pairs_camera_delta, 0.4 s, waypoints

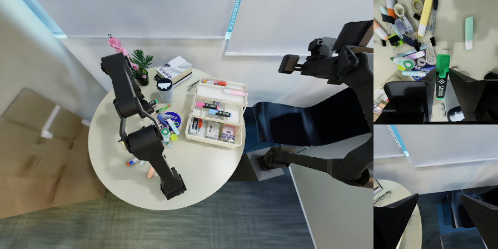R 451 -239 517, 10 -42 90, 99 15 -4, 86. L -213 -80 593, -2 42 91, -62 -72 32, 21. Camera 652, 1 -42 -91

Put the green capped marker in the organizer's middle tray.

R: position x=+0 y=+0 z=+0 rotation rx=+0.5 ry=-0.1 rz=-0.1 | L: position x=+150 y=-18 z=-1 rotation rx=+2.2 ry=+10.1 rz=+23.9 grip=-9
